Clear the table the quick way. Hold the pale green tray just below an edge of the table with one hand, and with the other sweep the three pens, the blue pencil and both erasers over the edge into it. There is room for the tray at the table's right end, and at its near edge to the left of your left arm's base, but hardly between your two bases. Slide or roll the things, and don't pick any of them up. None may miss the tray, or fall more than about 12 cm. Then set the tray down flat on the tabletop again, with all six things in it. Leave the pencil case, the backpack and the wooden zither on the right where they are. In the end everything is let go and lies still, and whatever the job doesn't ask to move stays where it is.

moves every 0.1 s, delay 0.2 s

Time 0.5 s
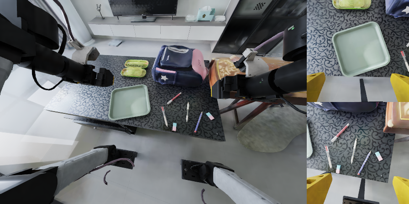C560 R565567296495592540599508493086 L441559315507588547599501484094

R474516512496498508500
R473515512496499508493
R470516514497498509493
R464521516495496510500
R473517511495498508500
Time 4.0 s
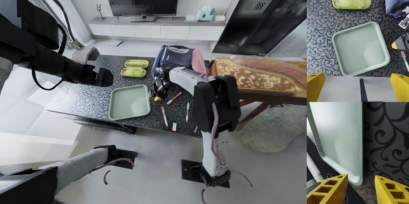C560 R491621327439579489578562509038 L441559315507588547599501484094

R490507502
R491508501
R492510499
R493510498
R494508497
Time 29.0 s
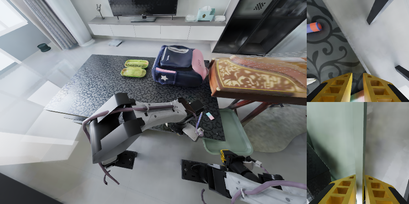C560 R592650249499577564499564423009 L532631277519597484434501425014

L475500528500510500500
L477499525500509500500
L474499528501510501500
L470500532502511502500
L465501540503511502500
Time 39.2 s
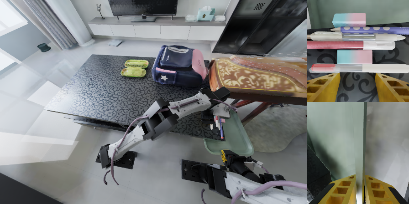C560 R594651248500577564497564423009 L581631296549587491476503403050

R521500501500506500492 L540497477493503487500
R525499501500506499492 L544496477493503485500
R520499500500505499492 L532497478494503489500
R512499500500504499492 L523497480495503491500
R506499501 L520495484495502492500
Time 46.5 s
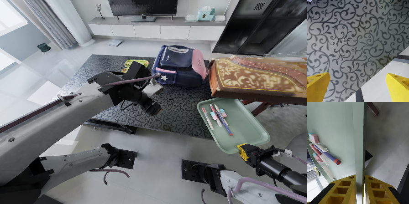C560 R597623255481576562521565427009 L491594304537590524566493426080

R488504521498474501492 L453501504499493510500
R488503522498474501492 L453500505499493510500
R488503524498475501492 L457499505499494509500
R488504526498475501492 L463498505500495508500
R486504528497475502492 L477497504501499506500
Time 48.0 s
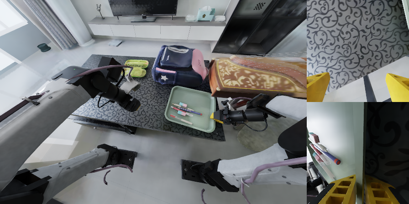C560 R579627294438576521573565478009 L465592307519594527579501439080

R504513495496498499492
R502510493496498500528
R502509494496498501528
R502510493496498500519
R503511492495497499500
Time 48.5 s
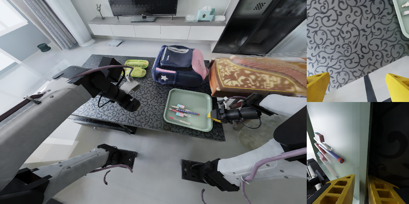C560 R579630295438576520573565481026 L465593307519595526579501439080

R503511491494498499500
R504508492495498498500
R513494491496499498500
R521484489496499497500
R523480493499499497500
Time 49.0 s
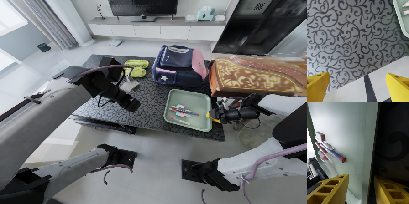C560 R579631295436575517572566480035 L465593307519595526579501439080

R518479495502499497500
R510479494
R506479494
R506479497502500497500
R506479498503500496500
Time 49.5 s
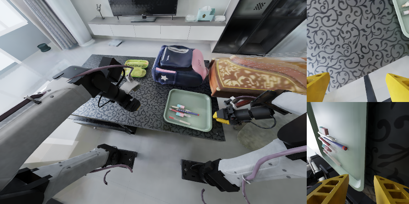C560 R584624291435575514572566478035 L465593307519595526579501439080

R506480499503500496500
R505481499504500496500
R504482499503500496500
R504481498503501497500
R505481499503501497500
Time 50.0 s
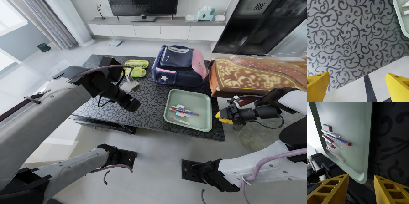C560 R585620290435575513572566478035 L465593307519595526579501439080

R505484499504501496500
R504487500504500496500
R503489500503500497500
R502490500503500497500
R502490501503501497500
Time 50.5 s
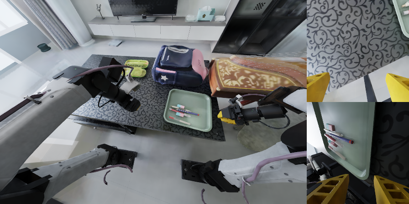C560 R586617289435575513572566478035 L465593307519595526579501439080

R502491500502501497500
R502492500502501497500
R501495500
R500498500
hold
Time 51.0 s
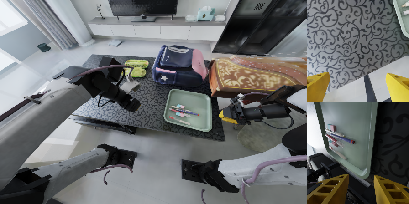C560 R586615289437576515574564480035 L465593307519595526579501439080

hold
hold
hold
hold
hold
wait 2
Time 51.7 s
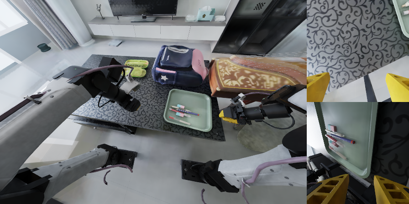C560 R586614289438577515574564480035 L465593307519595526579501439080

hold
hold
hold
hold
hold
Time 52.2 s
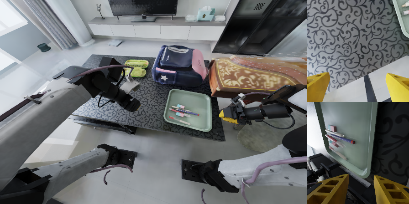C560 R586614289438577516574564479035 L465593307519595526579501439080

done
